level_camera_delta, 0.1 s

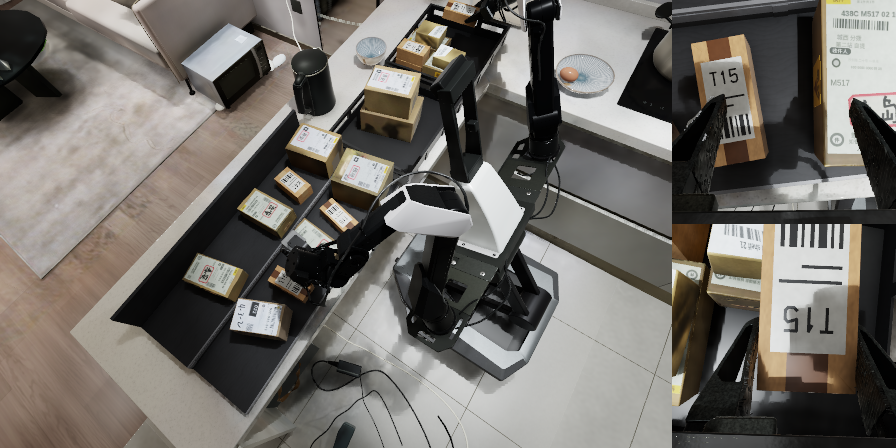R 383 774 1128, -62 68 38, 46 -7 88, 50. L -171 799 273, -53 74 41, 65 5 76, 73. Camera 929, -10 90 42, 99 11 0

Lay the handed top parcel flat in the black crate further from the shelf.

R531553531490510497457 L490517461503484497501
